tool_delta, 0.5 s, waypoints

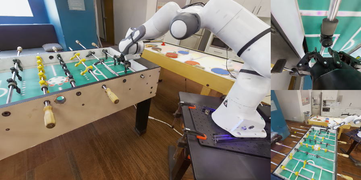R -101 412 1054, -30 88 37, -81 -3 -59, 55. Camera 484, 3 55 83, 100 -6 0

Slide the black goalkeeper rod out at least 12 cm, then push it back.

R496502505498499502501
